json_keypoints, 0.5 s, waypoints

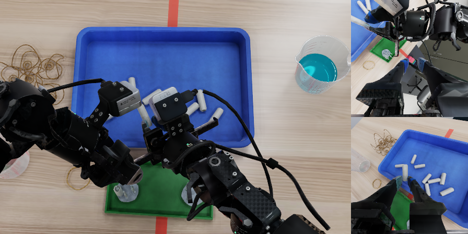R 315 23 88, 58 54 -62, 56 -81 -18, 12. L 202 32 201, -16 -60 -78, -57 -59 57, 21. Camera 53 -39 900, 32 2 -95, 7 -100 0
{"right": {"points": [245.5, -41.7, 161.5, 305.6, 35.7, 90.5, 323.4, 10.2, 84.7]}, "left": {"points": [221.7, 104.4, 294.6, 190.2, 20.2, 212.5, 213.7, 44.6, 188.8]}}

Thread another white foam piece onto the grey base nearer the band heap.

{"right": {"points": [205.0, -82.2, 156.3, 276.2, 3.8, 110.3, 294.0, -16.9, 107.2]}, "left": {"points": [282.9, 89.2, 298.1, 251.0, 5.4, 215.7, 274.4, 29.7, 192.2]}}
